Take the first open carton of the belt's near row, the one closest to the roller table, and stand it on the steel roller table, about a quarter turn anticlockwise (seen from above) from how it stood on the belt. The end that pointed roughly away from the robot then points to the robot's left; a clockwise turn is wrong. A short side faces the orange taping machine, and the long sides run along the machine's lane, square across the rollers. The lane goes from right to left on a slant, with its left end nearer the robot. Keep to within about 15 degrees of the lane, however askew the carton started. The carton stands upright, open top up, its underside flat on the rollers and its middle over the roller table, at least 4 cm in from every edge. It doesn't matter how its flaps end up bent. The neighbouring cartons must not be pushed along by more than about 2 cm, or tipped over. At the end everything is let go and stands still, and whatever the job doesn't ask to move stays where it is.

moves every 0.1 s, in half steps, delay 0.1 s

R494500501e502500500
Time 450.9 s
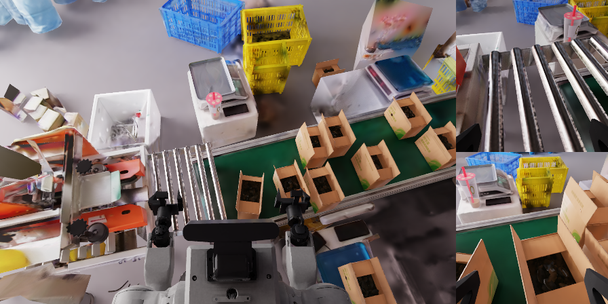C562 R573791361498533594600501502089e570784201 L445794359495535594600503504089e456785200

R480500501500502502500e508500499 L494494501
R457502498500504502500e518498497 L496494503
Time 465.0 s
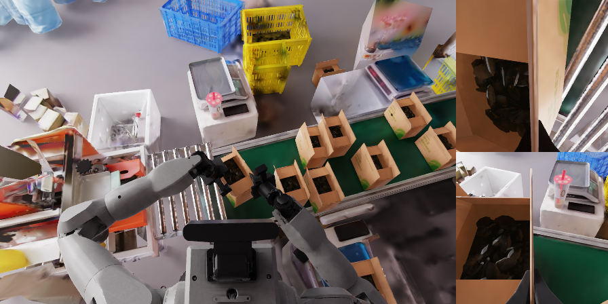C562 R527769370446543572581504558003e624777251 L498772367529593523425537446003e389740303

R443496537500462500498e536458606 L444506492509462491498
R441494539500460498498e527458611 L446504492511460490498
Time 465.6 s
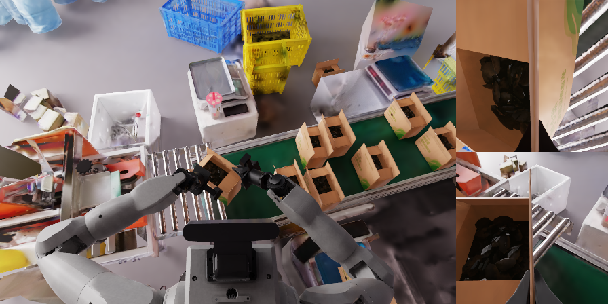C562 R510770376424543548556506583003e628769275 L484773362524588541453548426003e377739288

R413492554502450500497e462464633 L444502505514458496498
R409492556502448498497e450462637 L440504505512456496498e489516453
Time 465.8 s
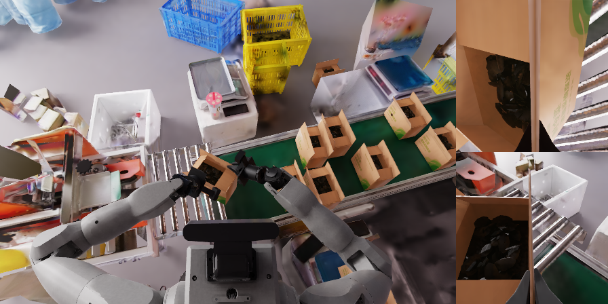C562 R505770379418543538545506589003e626767283 L481773361521586547464552422003e375739284

R404490557502446498497e434462640 L438504507512454498498e493524457
R399488556500444498497e423458641 L438506507514452498498
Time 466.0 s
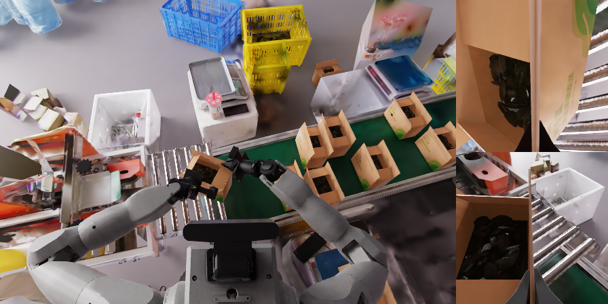C562 R498770382414543529534505594003e622765292 L476772362515584553475555420003e375741280

R393490555500444498497e410456641 L440510505512454500498
R389488553500444500497e398452639 L441502509514456500497
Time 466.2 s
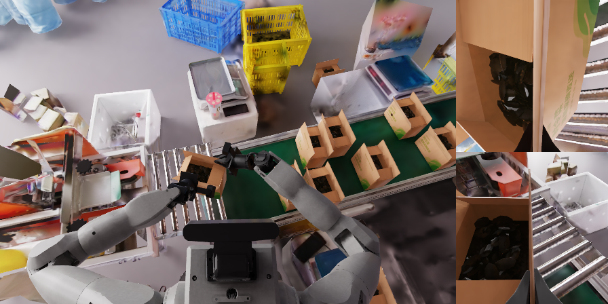C562 R491770384411543517521505598003e617763300 L471773361507582556486557419003e375744277

R392488549498444500498e391450632 L449504508516454500498e580636413
R393490541498444500498e385450621 L449514500516450498498e608660398
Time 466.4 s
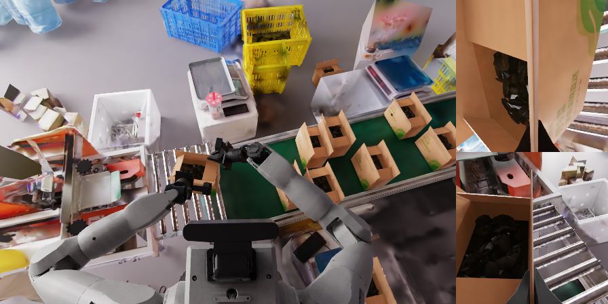C562 R484770388410543506509505599003e610760309 L467771364501580561493560421003e377749273

R406496533498452498497e390454602 L454526493512452498498e623664390
R415496529500462500497e399462582 L452534489510452498498e631658389
